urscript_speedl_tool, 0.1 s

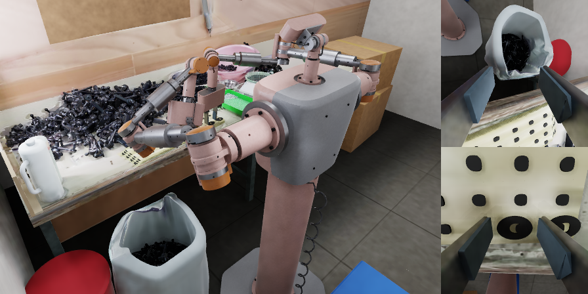R -47 704 1260, -6 99 9, 70 -2 71, 45. L -143 641 956, -14 90 -42, -76 -37 -54, 46. Camera 740, 0 56 83, 100 0 0

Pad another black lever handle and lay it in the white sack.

speedl(in_tool([0.000, 0.000, 0.000, 0.00, 0.00, 0.00]), a=5) # right
rq_move(106) # right
speedl(in_tool([-0.081, -0.101, -0.039, 0.31, 0.02, -1.33]), a=5) # left
rq_move(107) # left
